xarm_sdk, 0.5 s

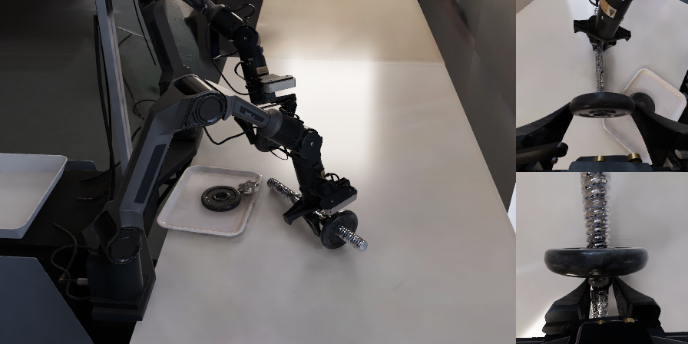R 378 -71 25, 25 4 -97, -77 -60 -22, 32. L 251 108 148, 28 -44 -85, -83 -56 2, 94. Camera 327 -1155 841, -7 84 -53, 100 8 0
right.set_servo_cartesian([377.6, -70.9, 24.7, -167.2, -6.9, -53.9])
right.set_gripper_position(275)
left.set_servo_cartesian([250.7, 108.3, 148.2, 178.7, -31.4, -55.3])
left.set_gripper_position(800)

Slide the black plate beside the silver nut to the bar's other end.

right.set_servo_cartesian([378.1, -71.6, 30.0, -167.2, -6.2, -54.1])
right.set_gripper_position(0)
left.set_servo_cartesian([250.7, 108.4, 148.0, 178.7, -31.4, -55.3])
left.set_gripper_position(639)
